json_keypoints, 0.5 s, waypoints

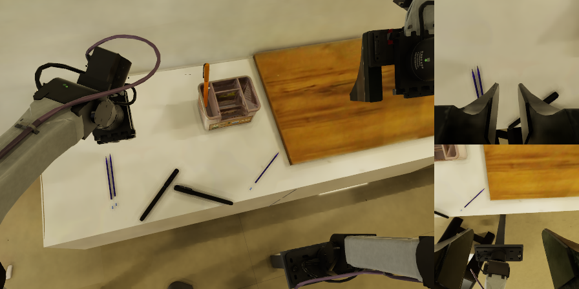R 271 -352 312, 47 0 -88, -1 -100 -1, 87. L 351 111 84, 34 -8 -94, 0 -100 9, 24. Camera 65 18 737, 33 -16 -93, -19 -98 10
{"right": {"points": [214.7, -352.1, 418.1, 271.3, -298.2, 312.5, 270.8, -405.2, 311.8]}, "left": {"points": [310.3, 120.5, 196.5, 351.4, 89.0, 86.0, 351.3, 132.5, 82.2]}}

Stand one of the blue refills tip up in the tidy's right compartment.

{"right": {"points": [214.6, -352.1, 418.2, 271.3, -298.2, 312.6, 270.7, -405.2, 311.9]}, "left": {"points": [320.8, 148.4, 175.6, 335.4, 120.9, 57.6, 333.5, 165.0, 55.4]}}
